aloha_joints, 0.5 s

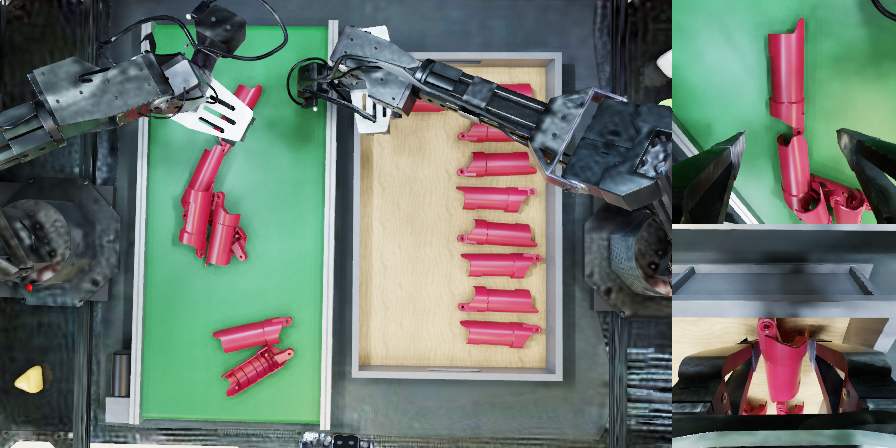R joints -28 41 -22 -7 86 -26, 236 -64 29, -1 -29 -96, 100 0 -1, 40. L joints 32 -5 24 4 64 -34, 183 192 137, 11 -5 -99, -45 -89 0, 64. Camera 10 -1 885, 3 3 -100, 2 -100 -3
[0.561, -0.082, 0.426, 0.071, 1.124, -0.599, 0.98, -0.484, 0.711, -0.392, -0.121, 1.504, -0.451, 0.62]

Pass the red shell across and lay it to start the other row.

[0.561, -0.082, 0.426, 0.071, 1.124, -0.598, 0.99, -0.485, 0.705, -0.392, -0.124, 1.506, -0.451, 0.01]
